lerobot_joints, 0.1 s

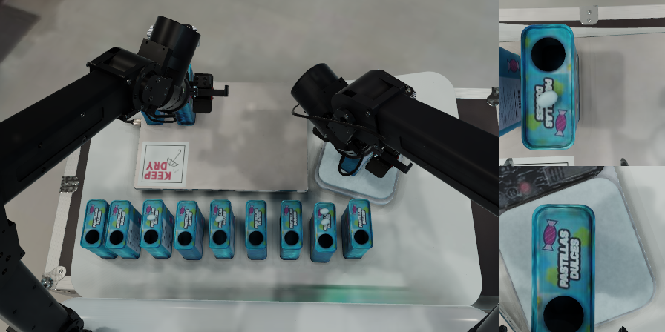R joints 38 102 75 -55 25 74, 318 -140 150, 31 -25 -92, -61 -79 1, 55. L joints -25 101 73 -34 -13 -20, 399 154 158, 45 0 -89, -3 -100 -1, 51. Camera 0 1 872, 36 5 -93, 3 -100 -4
{"right_j1.pos": 38.3, "right_j2.pos": 102.0, "right_j3.pos": 74.6, "right_j4.pos": -54.8, "right_j5.pos": 24.6, "right_j6.pos": 74.5, "right_grip.pos": 63, "left_j1.pos": -25.3, "left_j2.pos": 101.1, "left_j3.pos": 72.8, "left_j4.pos": -34.4, "left_j5.pos": -12.8, "left_j6.pos": -20.2, "left_grip.pos": 58}

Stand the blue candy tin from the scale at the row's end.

{"right_j1.pos": 38.3, "right_j2.pos": 101.8, "right_j3.pos": 74.7, "right_j4.pos": -54.9, "right_j5.pos": 25.4, "right_j6.pos": 74.8, "right_grip.pos": 63, "left_j1.pos": -22.8, "left_j2.pos": 102.5, "left_j3.pos": 72.0, "left_j4.pos": -30.9, "left_j5.pos": -12.5, "left_j6.pos": -19.6, "left_grip.pos": 58}
